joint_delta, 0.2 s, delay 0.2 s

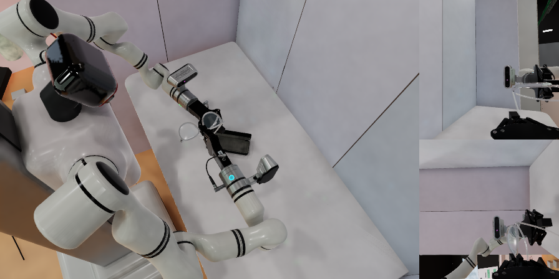R joints 19 111 -74 -55 -71 -104 166, 275 -53 271, 0 100 3, 0 3 -100, 6. L joints -37 -99 160 49 157 -62 -208, 343 -44 211, 25 -97 1, -97 -25 0, 0. Camera 90 -429 919, 25 45 -86, 88 -48 0

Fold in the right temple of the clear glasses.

R500500500500500500500494 L570559503681503593568500
